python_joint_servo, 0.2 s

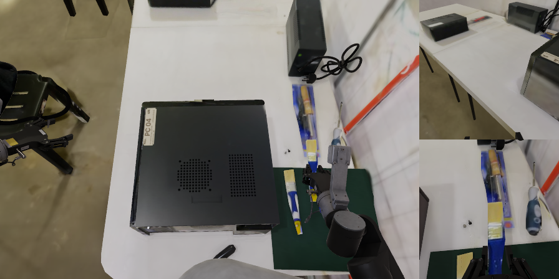R joints -9 32 -21 -120 47 42 -37, 438 -178 68, 76 7 -65, 9 -100 0, 26. L joints 36 54 -44 -83 -32 15 -64, 368 533 163, 72 -40 -56, -48 -88 0, 70. Camera 112 63 831, 42 9 -90, 21 -98 0
right.servo_j([-0.158, 0.551, -0.366, -2.090, 0.826, 0.735, -0.649])
right.gripper.move(0.026)
left.servo_j([0.629, 0.941, -0.773, -1.445, -0.554, 0.263, -1.117])
left.gripper.move(0.070)

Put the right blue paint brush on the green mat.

right.servo_j([-0.249, 0.571, -0.346, -2.147, 0.812, 0.688, -0.673])
right.gripper.move(0.000)
